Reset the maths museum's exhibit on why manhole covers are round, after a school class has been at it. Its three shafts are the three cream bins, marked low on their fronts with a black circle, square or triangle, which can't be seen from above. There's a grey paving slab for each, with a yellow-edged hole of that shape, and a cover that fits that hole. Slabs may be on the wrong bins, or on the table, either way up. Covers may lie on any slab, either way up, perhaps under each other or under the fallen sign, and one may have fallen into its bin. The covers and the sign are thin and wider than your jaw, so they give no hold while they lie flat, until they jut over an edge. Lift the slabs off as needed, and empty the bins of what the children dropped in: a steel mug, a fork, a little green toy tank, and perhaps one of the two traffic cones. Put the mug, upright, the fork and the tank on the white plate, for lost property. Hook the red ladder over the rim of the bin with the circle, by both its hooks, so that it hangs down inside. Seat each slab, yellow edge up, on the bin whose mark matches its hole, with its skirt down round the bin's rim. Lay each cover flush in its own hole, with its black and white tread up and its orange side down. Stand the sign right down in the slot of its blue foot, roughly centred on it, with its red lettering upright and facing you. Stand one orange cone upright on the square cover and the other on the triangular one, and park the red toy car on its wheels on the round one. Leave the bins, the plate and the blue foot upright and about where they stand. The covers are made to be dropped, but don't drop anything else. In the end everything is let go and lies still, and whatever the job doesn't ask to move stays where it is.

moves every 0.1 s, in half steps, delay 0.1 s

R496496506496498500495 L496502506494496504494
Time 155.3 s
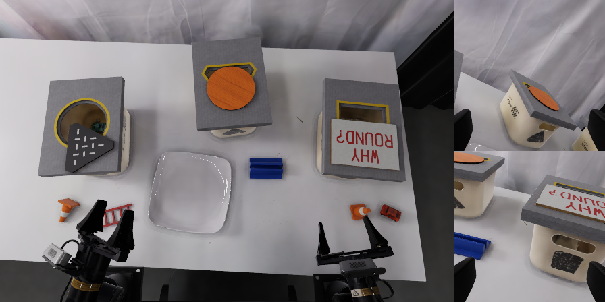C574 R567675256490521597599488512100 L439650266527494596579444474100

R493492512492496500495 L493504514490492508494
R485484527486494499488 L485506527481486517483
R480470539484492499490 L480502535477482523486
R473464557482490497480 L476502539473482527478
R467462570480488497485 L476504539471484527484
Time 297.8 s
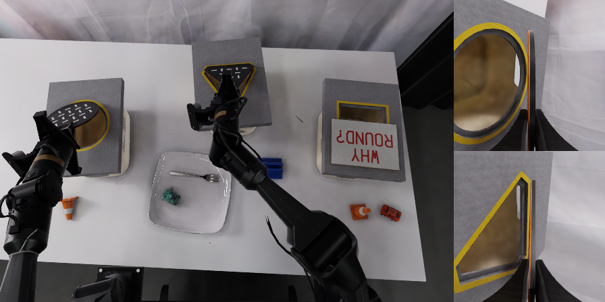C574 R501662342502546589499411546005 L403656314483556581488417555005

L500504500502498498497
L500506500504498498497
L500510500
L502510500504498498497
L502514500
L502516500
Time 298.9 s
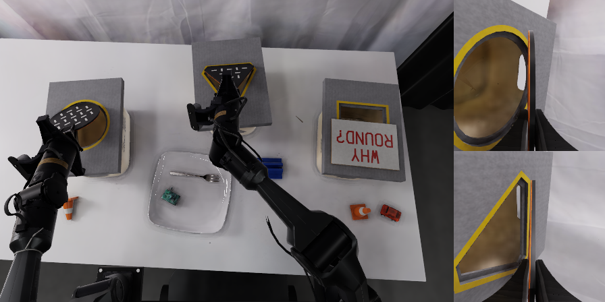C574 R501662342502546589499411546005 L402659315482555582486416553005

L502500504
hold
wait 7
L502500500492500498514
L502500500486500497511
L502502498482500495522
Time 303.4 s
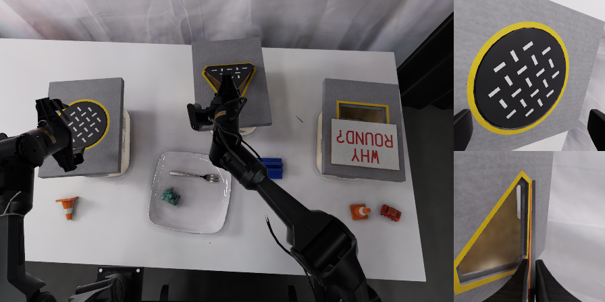C574 R502663342503545589498411545005 L404659314490584553479446582099

R494516500
R494512502
R494512504
R494512504
R496512502
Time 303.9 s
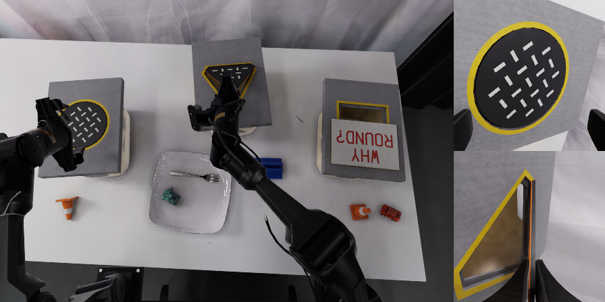C574 R502664343503543590498410543005 L404659314490584553479446582099

R496510502
R496512502
R496512502
R496510502
R496510502
R496510500
R496508500
R498508500
R498506500
R498506500
R498506500
R498506500
R500504500
R500504500
R500504500
R500504500
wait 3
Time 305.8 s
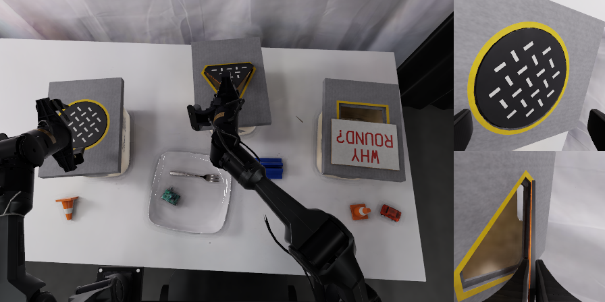C574 R501664343502543590497410543005 L404659314490584553479446582099

hold
R498492496
R496484494
R496484496
R500482496
R502480496
R502480496
R502482496
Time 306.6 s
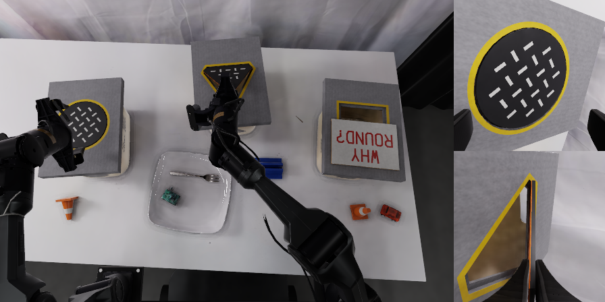C574 R500665343502545589498411545005 L404659314490584553479446582099

R502480496
R504482496
R504484498
R504484498
R502486498
R502486500
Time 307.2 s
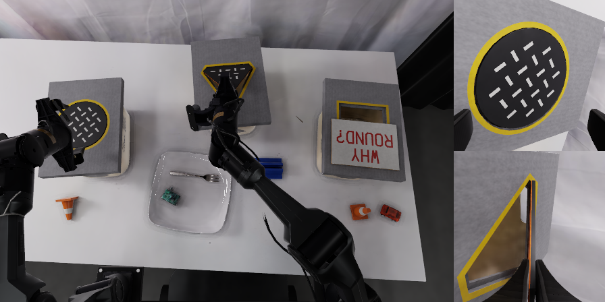C574 R500665343502545589497411545005 L404659314490584553479446582099

R504488500
R504490500
R502490500
R502492500
R502496502
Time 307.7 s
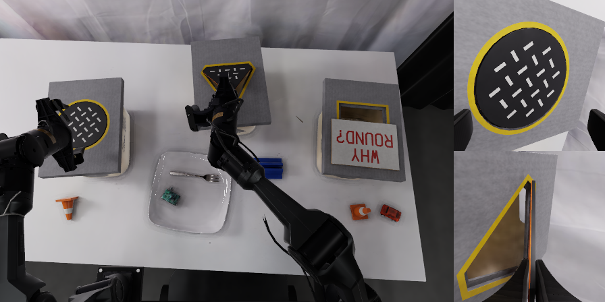C574 R500664343502544590497410544005 L404659314490584553479446582099

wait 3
R504500500
R506500500500502500496
R506504500
R504510500
R504514500
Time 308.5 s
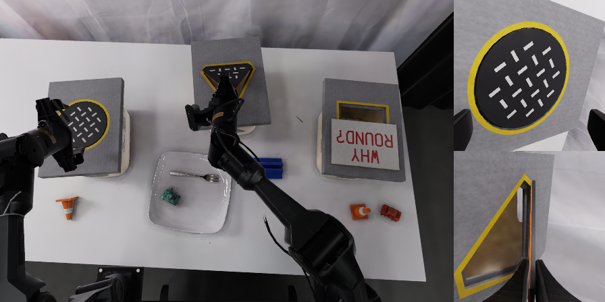C574 R500663342502544590499410544005 L404659314490584553479446582099

R504516500
R504514500
R502512502
R502510502
R502510502
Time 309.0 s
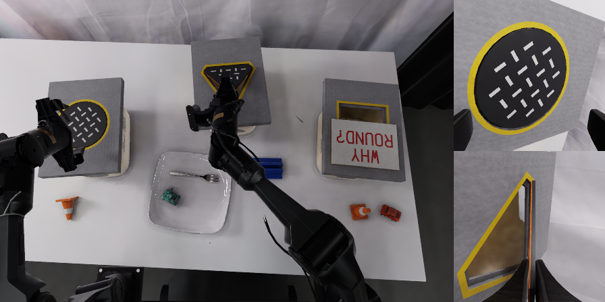C574 R501664342502544590499410544005 L404659314490584553479446582099

R502510500
R502510500
R502508502
R502506500
R500506500
R500506500
R500504502
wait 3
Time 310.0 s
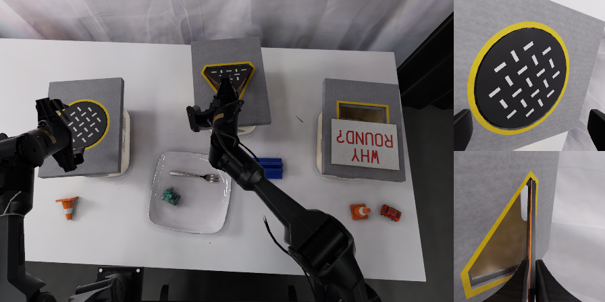C574 R501665342503544590498410544005 L404659314490584553479446582099

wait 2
R498500504
R498500506
R496500506
R498498506494502500518
R500496504490502500518
R502494504486500501530
